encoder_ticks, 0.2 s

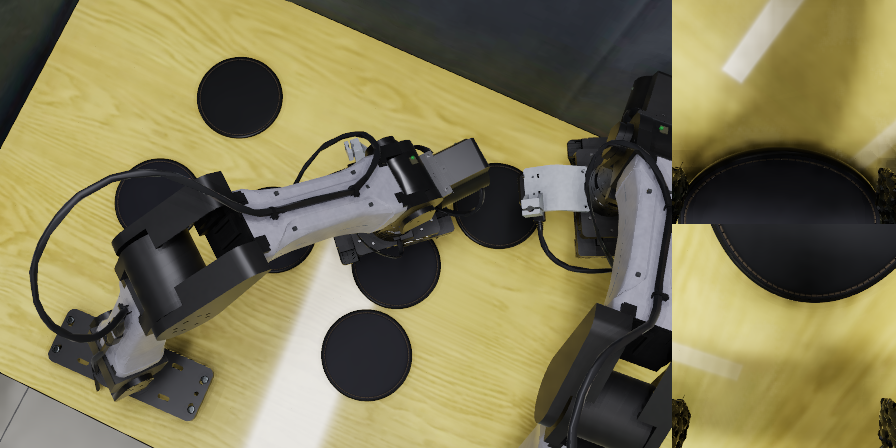R joints 3 118 93 -64 0 -112, 394 -211 58, 1 -1 -100, 91 41 1, 94. L joints -39 114 77 -52 0 -80, 278 3 15, 0 0 -100, 64 -76 0, 94. Camera 62 -20 1059, 19 8 -98, 40 -92 0
2078,3393,3106,1319,2053,774,94,1600,3349,2922,1451,2048,1139,94

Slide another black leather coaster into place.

2078,3393,3106,1319,2053,774,94,1590,3349,2922,1451,2041,1140,94
